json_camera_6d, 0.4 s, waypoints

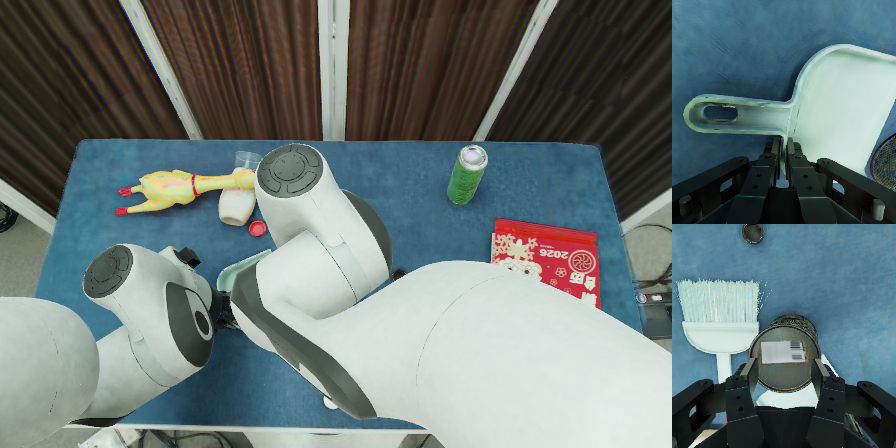R -37 68 777, 3 38 93, -21 91 -36, 48. L -188 174 843, 24 36 90, 77 -64 5, 5. Camera 873, -1 -38 -93
{"right": {"position": [-0.037, 0.068, 0.777], "rotation": [0.977, 0.185, -0.107, -0.212, 0.908, -0.362], "gripper": 0.048}, "left": {"position": [-0.188, 0.174, 0.843], "rotation": [-0.589, -0.681, 0.436, 0.770, -0.636, 0.048], "gripper": 0.005}}

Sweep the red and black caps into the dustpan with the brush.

{"right": {"position": [-0.054, 0.011, 0.805], "rotation": [0.975, 0.189, -0.116, -0.219, 0.907, -0.361], "gripper": 0.048}, "left": {"position": [-0.188, 0.174, 0.843], "rotation": [-0.588, -0.681, 0.436, 0.771, -0.635, 0.048], "gripper": 0.000}}
